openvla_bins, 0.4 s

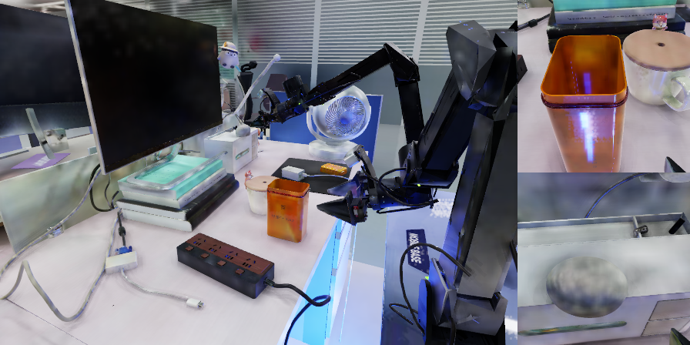R 0 -178 1072, -80 27 54, 46 -31 83, 87. L 147 56 626, -86 14 48, 43 -30 85, 86. Camera 377, 0 -94 -35

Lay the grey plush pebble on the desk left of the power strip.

111 138 135 140 119 146 255 128 128 128 128 128 128 255
